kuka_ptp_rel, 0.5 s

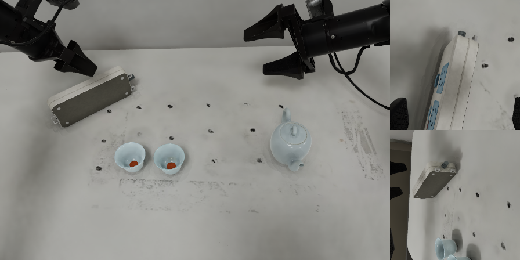R joints -2 135 -105 70 68 -34, 512 -123 147, 20 87 -45, 12 -48 -87, 100. L joints 4 131 -112 -35 66 54, 518 220 125, 23 -51 -83, -65 -71 26, 78. Camera 68 1 533, 58 0 -82, -2 -100 -1

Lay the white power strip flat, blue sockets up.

L: PTP_REL {A1 -4.06, A2 1.11, A3 0.85, A4 12.99, A5 -3.40, A6 4.36}
L: GRIP(58.8)
